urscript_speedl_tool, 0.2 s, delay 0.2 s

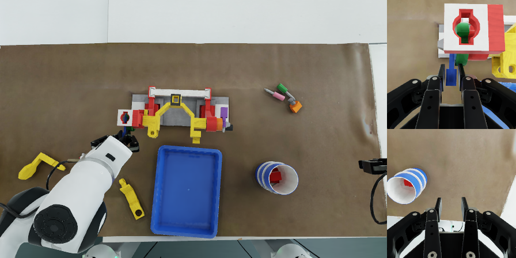R 457 550 -26, 0 100 -1, 100 0 10, 36. L -217 648 59, 2 86 51, 100 -1 -2, 22. Camera 858, 0 99 12, 100 0 0

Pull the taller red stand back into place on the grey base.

speedl(in_tool([0.000, 0.000, 0.000, 0.00, 0.00, 0.00]), a=5) # right
rq_move(150) # right
speedl(in_tool([0.001, 0.000, -0.007, 0.00, 0.00, 0.00]), a=5) # left
rq_move(190) # left
